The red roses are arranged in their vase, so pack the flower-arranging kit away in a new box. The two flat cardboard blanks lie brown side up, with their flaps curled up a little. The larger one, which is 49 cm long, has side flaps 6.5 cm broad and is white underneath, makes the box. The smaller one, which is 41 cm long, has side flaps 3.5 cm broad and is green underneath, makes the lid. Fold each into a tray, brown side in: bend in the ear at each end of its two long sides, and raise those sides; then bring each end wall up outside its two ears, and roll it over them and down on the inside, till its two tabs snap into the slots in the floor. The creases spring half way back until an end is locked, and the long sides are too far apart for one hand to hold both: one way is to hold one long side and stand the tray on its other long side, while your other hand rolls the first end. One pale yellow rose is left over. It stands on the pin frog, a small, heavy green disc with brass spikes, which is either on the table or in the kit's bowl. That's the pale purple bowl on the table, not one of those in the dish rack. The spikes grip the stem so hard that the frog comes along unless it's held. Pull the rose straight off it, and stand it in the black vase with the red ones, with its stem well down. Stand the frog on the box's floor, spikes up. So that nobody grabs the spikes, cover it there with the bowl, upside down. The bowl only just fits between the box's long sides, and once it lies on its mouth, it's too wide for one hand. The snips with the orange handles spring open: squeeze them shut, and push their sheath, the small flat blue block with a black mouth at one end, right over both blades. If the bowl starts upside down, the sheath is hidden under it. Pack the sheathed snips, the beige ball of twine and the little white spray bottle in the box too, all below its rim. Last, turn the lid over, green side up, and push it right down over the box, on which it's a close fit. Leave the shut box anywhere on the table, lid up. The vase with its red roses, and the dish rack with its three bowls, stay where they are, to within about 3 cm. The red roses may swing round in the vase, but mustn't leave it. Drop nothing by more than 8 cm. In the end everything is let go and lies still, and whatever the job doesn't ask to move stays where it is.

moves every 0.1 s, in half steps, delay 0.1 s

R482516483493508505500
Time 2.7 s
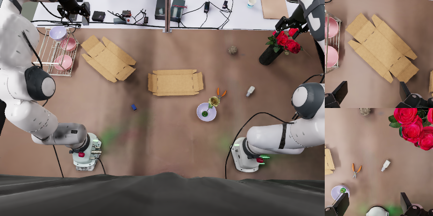C571 R653688409496599486600503491087e637639304 L385694445502600506600498503088e372642323

R462534465485516510500
R450542454481520514495
R439548445477524517491
R434548438476526519492
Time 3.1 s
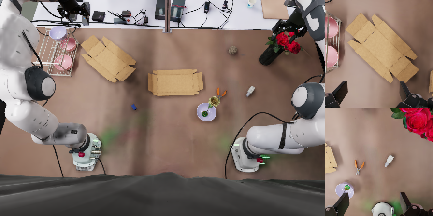C571 R649693405492598480599505485084e637639304 L385694445502600506600498503088e372642323

R437542440477526517500
R435540436477526517500
R432540432476526519500
R436536434479526518500
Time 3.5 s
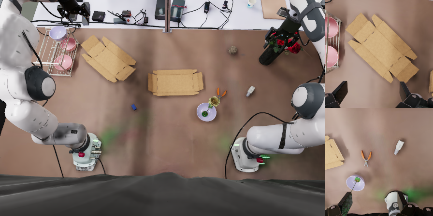C571 R641701399481593469595510472078e637639304 L385694445502600506600498503088e372642323

R436536430477526517491
R435538427477528517491
R441534430480526516492
R439534429479528518500
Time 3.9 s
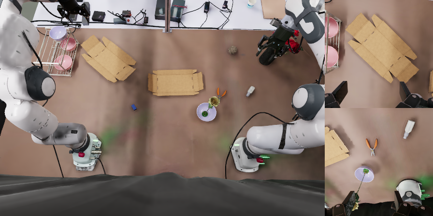C571 R632709391470587461590513459069e637638302 L385694445502600506600498503088e372642323

R439536429479530518500
R442534435480528516500
R440536435480530516492
R439540436480530516492
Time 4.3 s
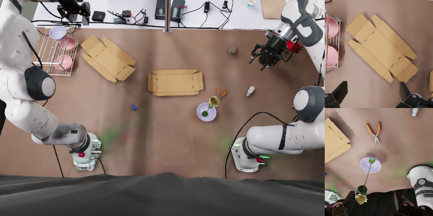C571 R624715382458579454584514447069e637638300 L385694445502600506600498503088e372642323

R444536441482530515492
R442538440481530517500
R440540439481532517495
R444536444482530515500
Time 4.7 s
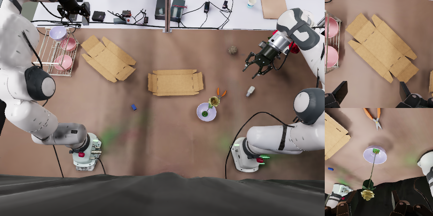C571 R615722374447569451576513436060e636637298 L385694445502600506600498503088e372642323

R444538441482532515492
R441538442480534516500
R444534444481532514500
R444536444481532514495
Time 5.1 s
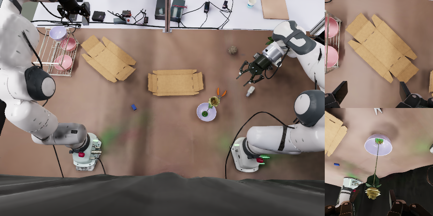C571 R607730367436558451566510426052e636637296 L385694445502600506600498503088e372642323

R445534446481532514495
R448532450482530513500
R462520461488524509500
R469514469491522509500
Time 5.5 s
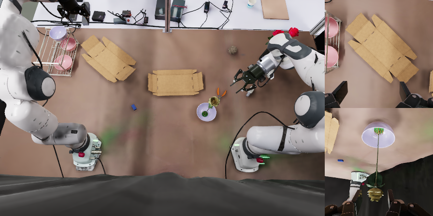C571 R599737359426548452556505418047e636637295 L385694445502600506600498503088e372642323

R473508475492520507500
R473506478493520505500
R477506480494518503500
R479504484495518504500
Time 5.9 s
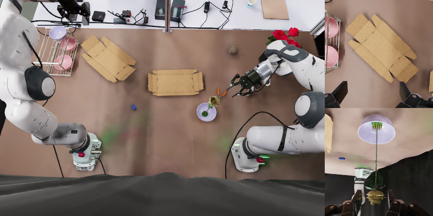C571 R595740355421542454551502414047e636637295 L385694445502600506600498503088e372642323

R483500486496516503500
R484498488496514503500
R484498488496514503500
R485498489496514503500
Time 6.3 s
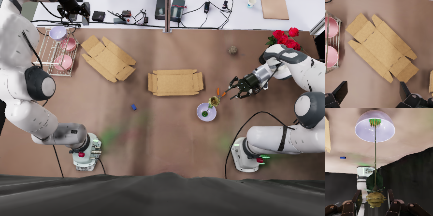C571 R593742353419539456548500412047e636637295 L385694445502600506600498503088e372642323

R486498492499512502500
R491496495500512500500
R494492499503510499500
R495490502503508499500
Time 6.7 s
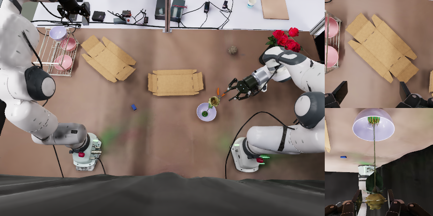C571 R592743351417537457546499411047e636637294 L385694445502600506600498503088e372642323

R495488502503508499500
R495488502503508499500
R497490498503508499500
R499492497
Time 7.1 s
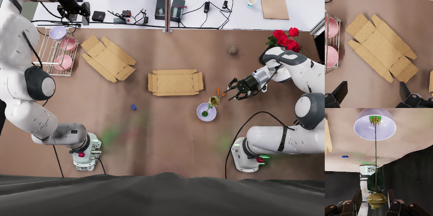C571 R591743352417537459544500410047e635637293 L385694445502600506600498503088e372642323

R501496498
hold
hold
R499504502
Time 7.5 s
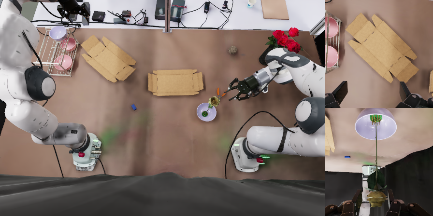C571 R591742351416538462541500409047e635636290 L385694445502600506600498503088e372642323

R498504503
R498504503
R499504502
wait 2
R501502503
R488510498494498510495 L523512483501512494500
R474518493489498519495 L544526467503524490500
R470522488488498525500 L555532460505528487500
R464526482487496532500 L564534444507534483500
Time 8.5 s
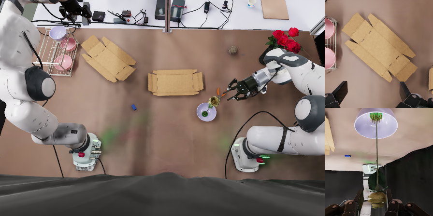C571 R589743351414534461541499409042e635637293 L388697444504600505600496498088e372641322

R462526478486496533500 L568532432508536482500
R463520479487496532500 L560526433509534484500
R459518479489496533500 L561528431509534484500
R455516477489496533500 L565530429510536483500
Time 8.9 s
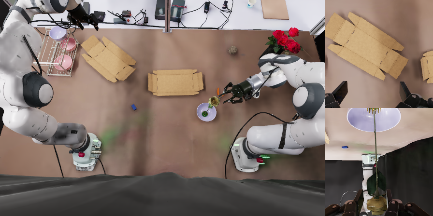C571 R584747348410519460541498409042e638639305 L397702438513599506597488481088e373639315

R454514479490496531500 L562528434510534483500
R456512480493496526500 L564532435510532483495
R458508481495494520500 L565532433511532481495
R461502483498494515500 L567532434511532481495
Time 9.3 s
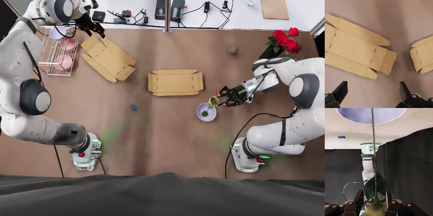C571 R578751345409505460540498408042e639643315 L407708430522597505591481464086e373637308

R461496483500494509500 L568534432512532482500
R461492483501496507500 L569532431512532482500
R461492480503496504500 L568530432512532482500
R472494480503496504500 L568530432512532482500
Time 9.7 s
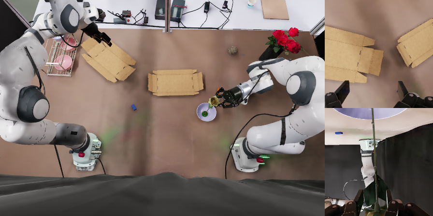C571 R573751344409500459541498409042e639644319 L417714422531595503582475449083e374637303

R483496481 L569532433513530480500
R492498486 L569532433513528480500
R495498488 L553522447513520485500
R497498489504498500460 L551522446513520485495
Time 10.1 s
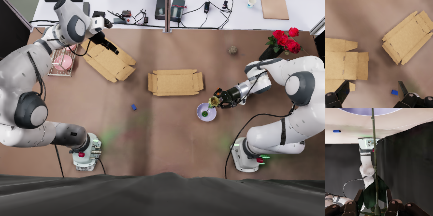C571 R570751343409500458542498409042e638644319 L428721414540592501571470436083e374636298

R497498489504498500460 L556520444513522485495
R497498489504498500460 L564526439514524483500
R498498492503500499475 L552520449513520485500
R498472495503500499490 L553522447513518485500
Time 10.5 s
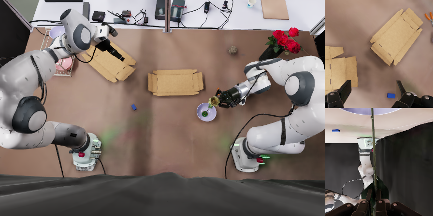C571 R570751342410499457543499410007e638644319 L437726408546589500561468427078e374636296

R499448497 L555522446513520485500
R499422497 L563526441514522483500
R498424499500500500495 L551520450514516487500
R497416498 L552520449514516487500
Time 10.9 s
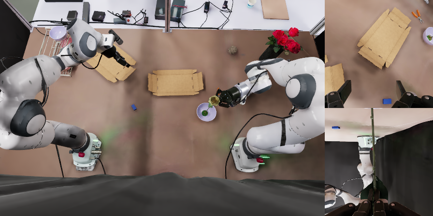C571 R569746342410499457543501410004e637642315 L445731401553585498550467420078e374636295

R492414498 L554520445515516485500
R490408497 L561524440516518484500
R491424495 L549518449514514487500
R474436497 L549520449513514489500
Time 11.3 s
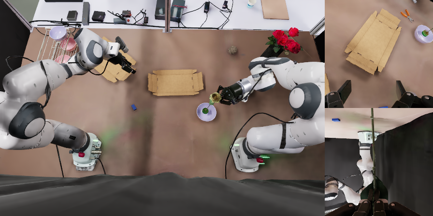C571 R568736342410499457543502410004e635639305 L455736394558582497540468414078e374636294

R455448498 L553522450514516487500
R439452498 L561526445515518485500
R446462497 L549524457513514489500
R443478500496498495495 L552528456512512491494
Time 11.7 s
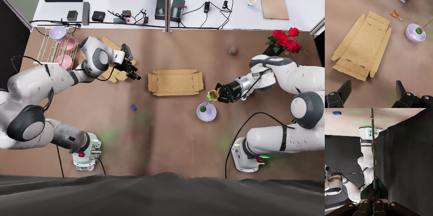C571 R562729343409499458542502409004e633637298 L463740386562578495531470410078e375636294

R438490504497498494495 L556532458512514491494
R427498507497500494495 L567538455513516489494
R439498507 L555534464511512492500
R436498508 L557538463511512492500
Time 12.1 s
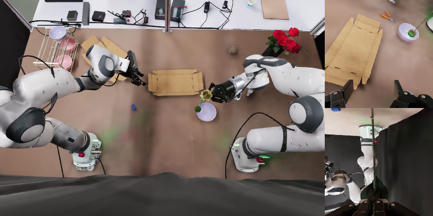C571 R552728342409499458542502409004e631637296 L471744379565576494523473406072e376636294

R433498513 L560538463511512492500
R424498517 L568542456512514491500
R436498517497496498495 L555536464510512494500
R430502518496494500495 L557538463510512494500
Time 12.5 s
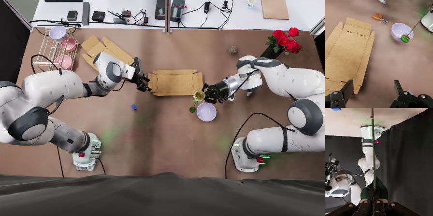C571 R543728341409501459541502409004e629637296 L480750372567574493515477404072e379637297

R426506522496496500495 L562538464512512495500
R416510527493496501495 L573540460513514493500
R429510524493496501495 L563532469512512495500
R432522524493496501495 L566534468510512494495
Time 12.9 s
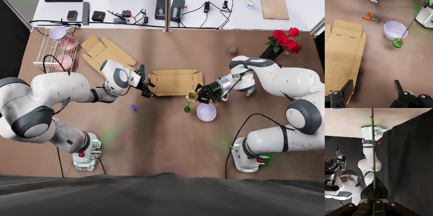C571 R534729342409502458542502409004e627638299 L487755365568573491508481402072e383637300

R433532525495496502495 L568536469510512494495
R431544525495498502495 L575540464512514495500
R441536524496496503495 L564536472511510497500
R449548522497496505495 L565542470511512497500
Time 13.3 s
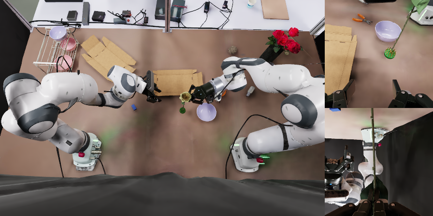C571 R526734342410502457543500410004e625640305 L496760358569572489500485401067e387639305

R457556524497498505495 L565548470511514497500
R460568523 L570556466513516498500
R465556522497500505495 L559548476510512499500
R469544519497498505495 L552560481512512500500
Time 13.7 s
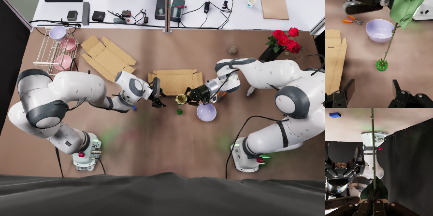C571 R522743343410503457543500410004e623643315 L504767352569572487492489401067e394642310

R472532521497498505495 L546572487512514500500
R475526520 L542580487513516501500
R479518518 L537570491511514501500
R482514515 L529566498509512500496
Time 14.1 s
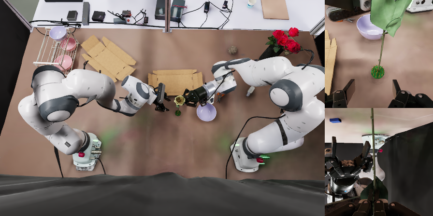C571 R520749343410501457543499410004e621647322 L509776349567573485484494402067e400646317

R483510514 L523558504507510499500
R485508515 L517550507507508499500
R485506515 L514544508507506499500
R485506515 L511536509507504499500
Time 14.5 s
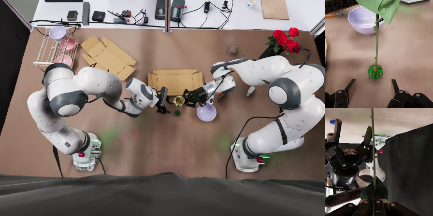C571 R520751343410501457543499410004e621648324 L511785347565573482477496403063e406651322

R486506513 L511530509507504499500
R486506513 L509526508506504501500
R486504513 L509524508506502501500
R486504513 L508524507506502501500
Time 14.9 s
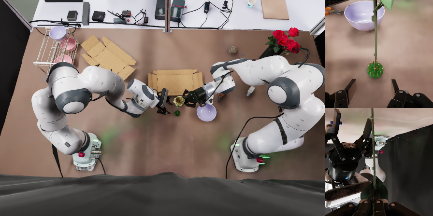C571 R520752343410501457543499410004e621648325 L511789348565574481475497403063e408653325

R486504513 L508524507506504501500
R486504513 L508520507506502501500
R490504510 L508514507
R493504505 L508508507
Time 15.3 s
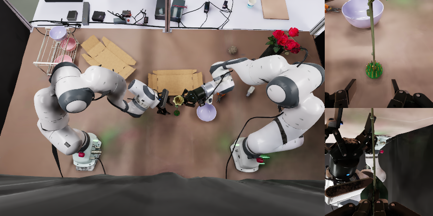C571 R519752345410501457543499410004e620649326 L511792348564574481473498404063e409655326

R496502503 L506504506
L505502507
L505502507
L506502506
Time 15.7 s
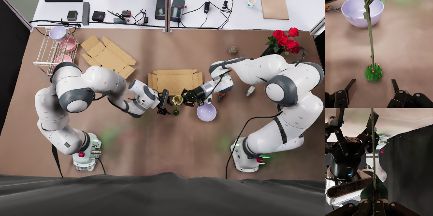C571 R518752345410500457543499410004e620650327 L512792348564575481473499404063e410655327

R504502497 L505502503
R504502497 L502504501
R504500500
hold
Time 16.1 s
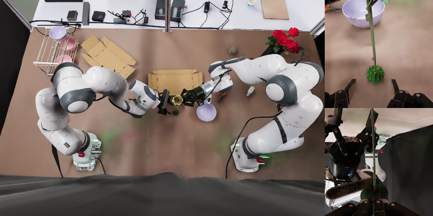C571 R518752345410500456544500410004e620650327 L512793348564575482473500404063e410655326

hold
hold
hold
hold
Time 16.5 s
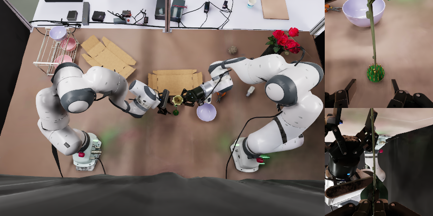C571 R518752345410500456544500410004e620650328 L512793349564575482473500404063e411656327

hold
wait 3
L515510497
L531524494
L544538490
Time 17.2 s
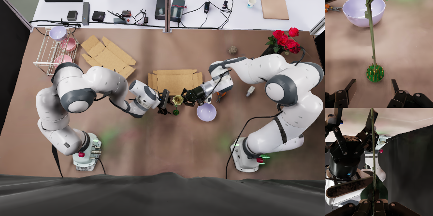C571 R518752345410500456544500410004e620650328 L513793349564575482473500404063e411656327

L552548490
L556554490
L557556493
L541546500
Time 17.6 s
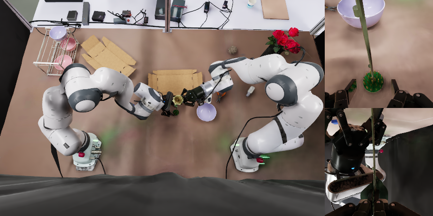C571 R518752345410500456544500410004e620650328 L519798346564575482473500404063e416661329

L526538503
L512524507500500500495
L505514507500500500495
L503504506501500498460
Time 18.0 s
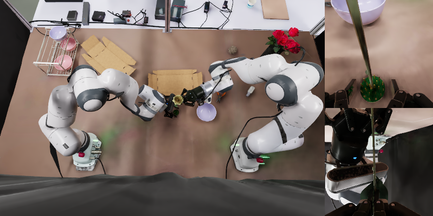C571 R518752345410500456544500410004e620650328 L523804346564575482473499404060e420667331

L503500504501500498460
L503498502501500498460
L498496499500500500460
L498496499500500500460
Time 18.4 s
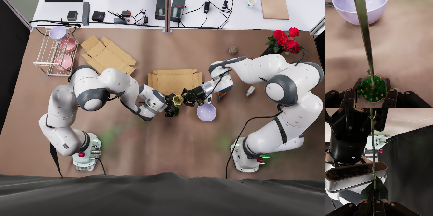C571 R518752345410500456544500410004e620650328 L523804347564574482473500404042e421667332

L498496499500500500460
L498496499
L498496499
L498496499
L498496499
R499480497 L498504499
R499458497 L498510499
R499458497 L498510499
R501442498 L497510501
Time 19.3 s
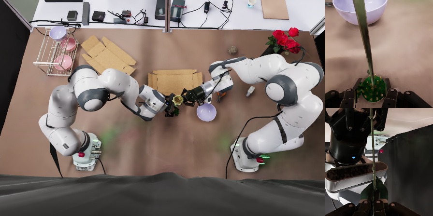C571 R518752345410500456544499410004e620650327 L523804346565574482474500404042e421667332

R501432498 L496510503
R501424498 L495512502
R501430498 L495512502
R501432498 L495512502
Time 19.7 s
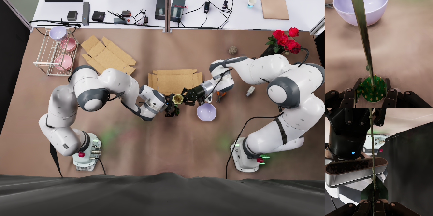C571 R518749345410501456544498410004e621648324 L524804346565574482473500404042e421667332

R500436500 L493512501
R501448503 L496510500
R503456504503504502495 L496510500
R502458505503506502495 L496510500
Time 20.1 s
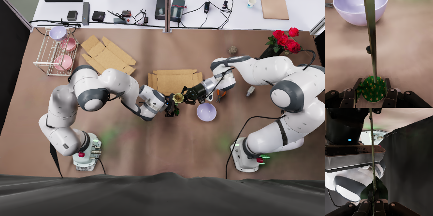C571 R518743344411500454546498411004e622646320 L524804347565574482474500404042e421667332

R502458505503506502495 L496510500
R499462506503506502495 L496510500
R499466506503506502495 L496510500
R496470507503506502495 L496510500
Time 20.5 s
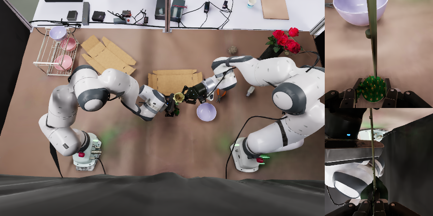C571 R519740344411500454546498411004e622644318 L524804347565574482474500404042e421667332

R498474508503506502495 L496510500
R497476510503506504496 L496510500
R497476510503506504496 L496510500
R497476510503506504496 L496510500
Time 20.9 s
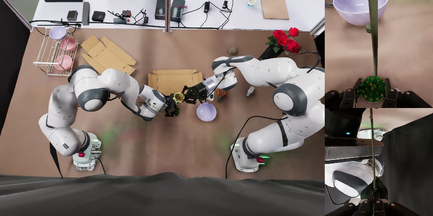C571 R519740344411500454546498411004e622644317 L524804347565574482474500404042e421667332

R496480507503506502496 L496510500
R498484503 L496510500
R500492500 L496510500
L496510500
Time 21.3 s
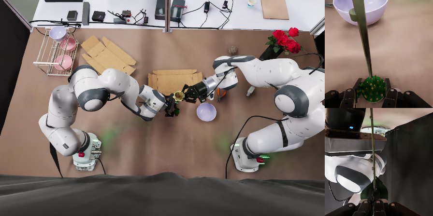C571 R518737345410500456544500410004e622643315 L524804347565574482474500404042e421667332

L496510500
R498504503 L496510500
R498504503 L496510500
R498504503 L496510500
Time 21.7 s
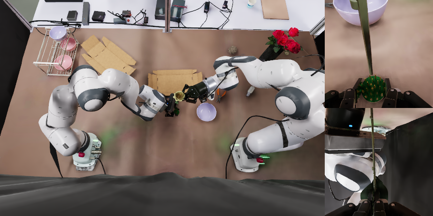C571 R519736345410500456544500410004e623642313 L524804347565574482474500404042e421667332

R498504503 L496510500
R496504503 L496510500
R496504503 L496510500
R496504503 L496510500
R496504503 L496510500
R517484510 L496506500499500502522
R540462515 L497502501500500500522
R559442522 L497496501500500500522
R558442514 L497494501500500500515
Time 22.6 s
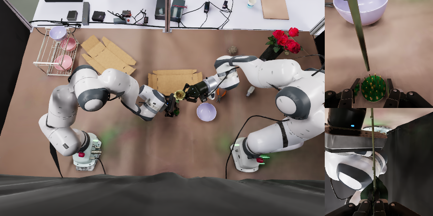C571 R520735347409499458542499409004e623642312 L523805347565574483474500404055e421667332

R584430513503498499496 L482448504498498499500
R609422510 L463406509497496496500
R619428509503500499495 L464398512498498495500
R620436510502502501495 L470396508499504490500
